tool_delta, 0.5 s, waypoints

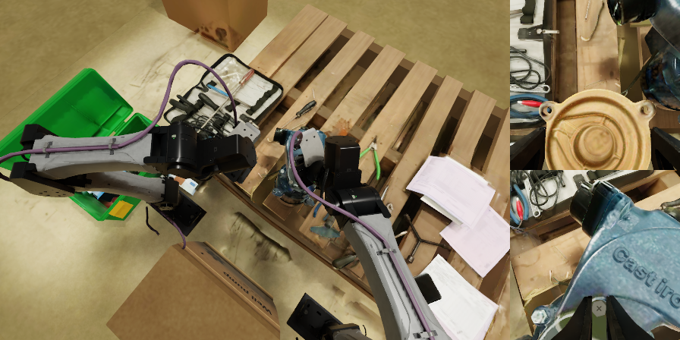R 122 569 225, -30 72 63, 90 0 43, 9. L -39 550 228, 35 83 44, 76 2 -65, 70. Camera 768, 0 95 32, 100 0 0

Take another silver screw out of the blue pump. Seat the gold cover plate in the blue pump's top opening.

R500500500500500500491 L518506469492500509490
